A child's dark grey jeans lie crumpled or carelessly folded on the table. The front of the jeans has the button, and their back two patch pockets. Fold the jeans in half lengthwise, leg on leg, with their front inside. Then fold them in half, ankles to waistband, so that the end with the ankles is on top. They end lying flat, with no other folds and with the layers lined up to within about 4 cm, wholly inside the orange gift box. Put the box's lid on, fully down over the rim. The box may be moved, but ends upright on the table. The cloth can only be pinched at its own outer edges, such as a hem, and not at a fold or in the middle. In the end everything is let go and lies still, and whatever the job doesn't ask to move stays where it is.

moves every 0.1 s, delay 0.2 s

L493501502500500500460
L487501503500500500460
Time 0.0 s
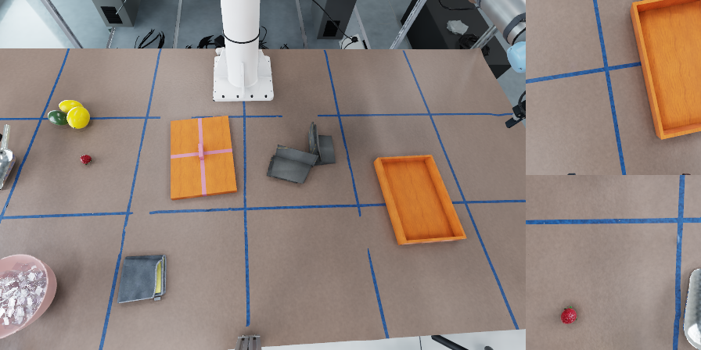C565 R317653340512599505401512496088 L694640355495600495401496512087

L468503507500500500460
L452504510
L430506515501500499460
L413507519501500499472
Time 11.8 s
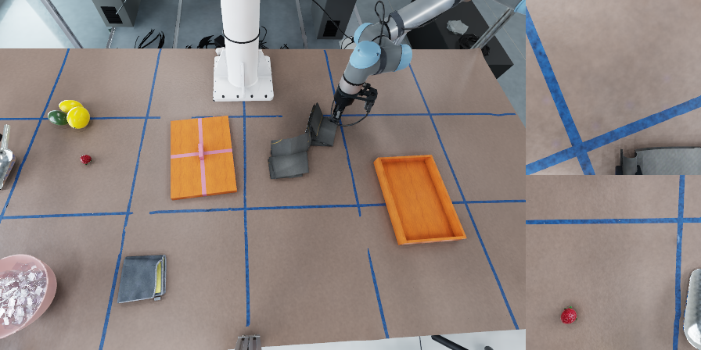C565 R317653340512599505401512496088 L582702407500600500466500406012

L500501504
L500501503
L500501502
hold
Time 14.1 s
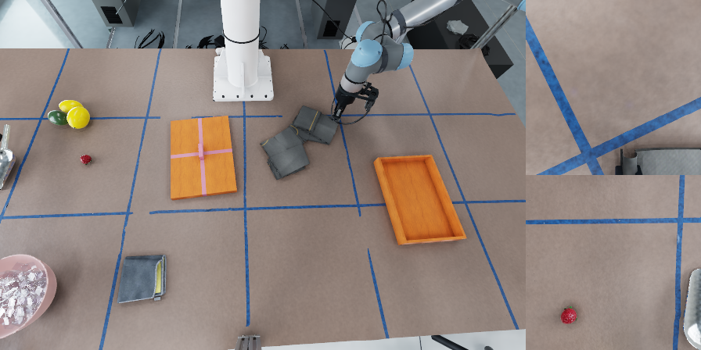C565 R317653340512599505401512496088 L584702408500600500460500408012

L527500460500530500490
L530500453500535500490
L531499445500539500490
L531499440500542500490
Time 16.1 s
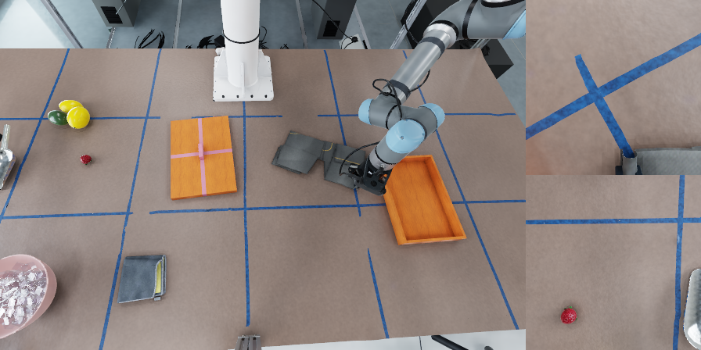C565 R317653340512599505401512496088 L595703333501600500412501548012

L433498447500543500490
L427498453500543500490
L422498461500542500490
L417499469500542500490
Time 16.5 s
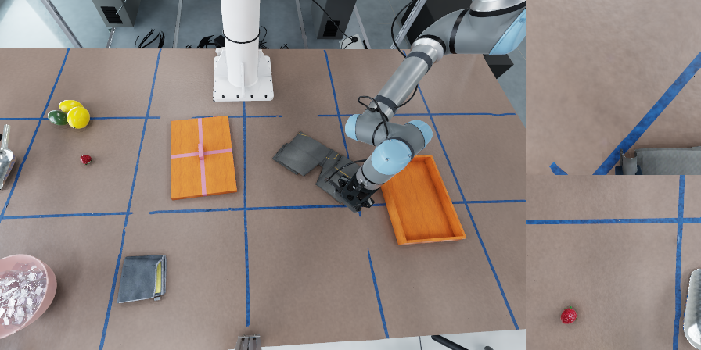C565 R317653340512599505401512496088 L582703319501600500435500576012

L413500478500542500490
L411500485500542500490
L410500493500542500490
L410500500500542500490
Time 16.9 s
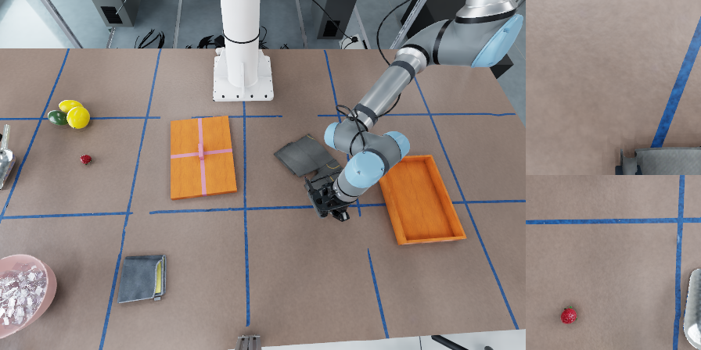C565 R317653340512599505401512496088 L563702310500600500465500594012

L410500508500542500490
L411500515500542500490
L413500522500541500490
L416500528500541500490
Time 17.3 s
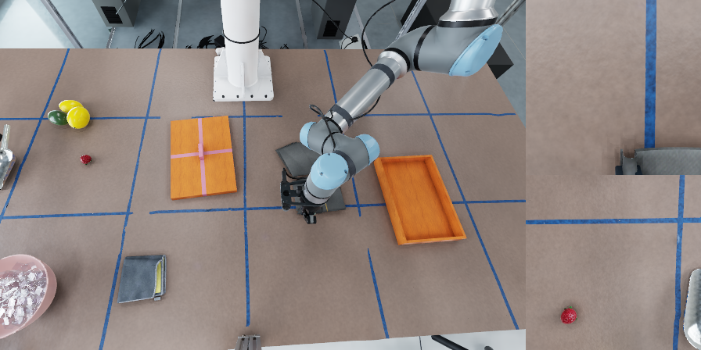C565 R317653340512599505401512496088 L542702309500600500499500600012

L423500531500538500490
L430500533500535500490
L441499531500530500490
L450499528500526500490
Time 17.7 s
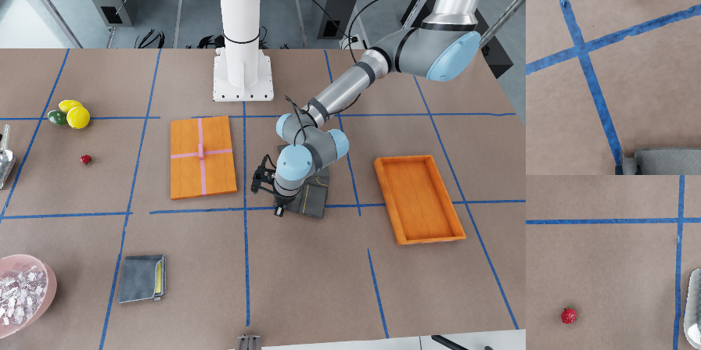C565 R317653340512599505401512496088 L523703315500600500532500595012

L461499523500520500490
L469498518500515500490
L479499513500510500490
L486499508500506500490
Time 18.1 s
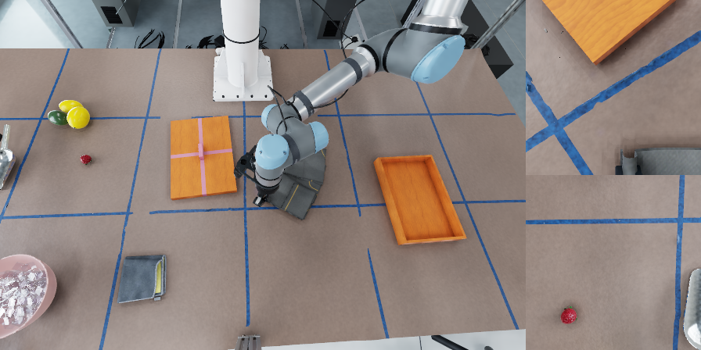C565 R317653340512599505401512496088 L511703322501600500552500585012

L491499505500503501490
L494499503
L495498502
L495498502
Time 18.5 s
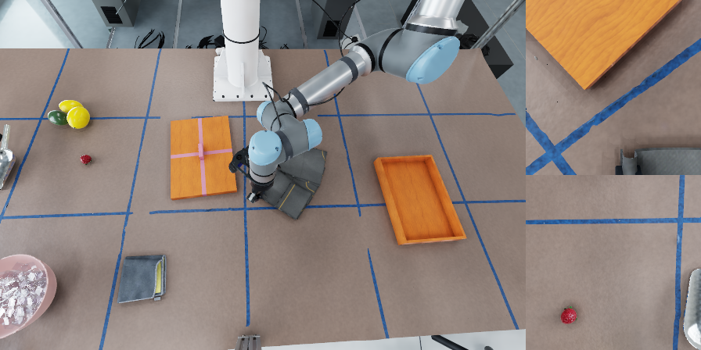C565 R317653340512599505401512496088 L508703324501600500557500582012

L496499502
L497499501
hold
hold
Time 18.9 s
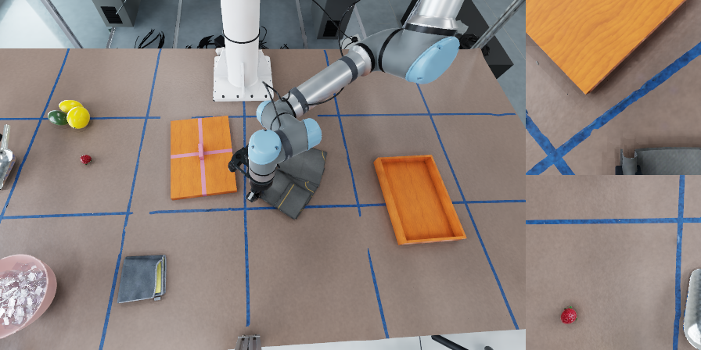C565 R317653340512599505401512496088 L507703324500600500558500582012

hold
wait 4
L501500500500500499521
L502499500500500499521
L502493500500500499521
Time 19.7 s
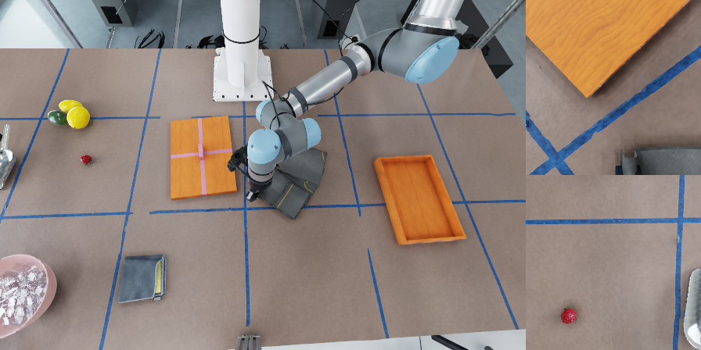C565 R317653340512599505401512496088 L506702324500600500558500582012

L501486500500500500521
L500469500500500500512
L502456499
L507447498500492500500
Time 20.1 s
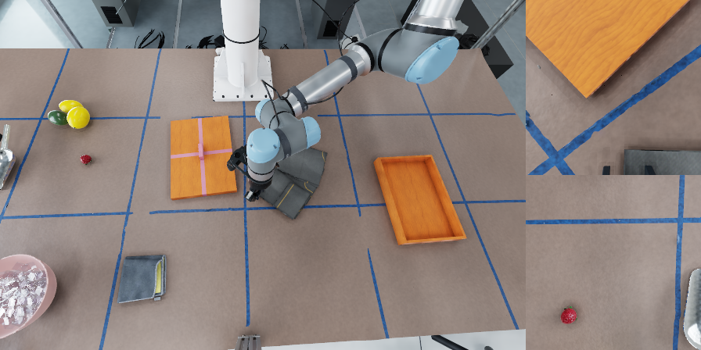C565 R317653340512599505401512496088 L506701325500600500558500582033

L510442497500485500500
L516452496500472500500
L522464495500460500500
L528481494500448500500
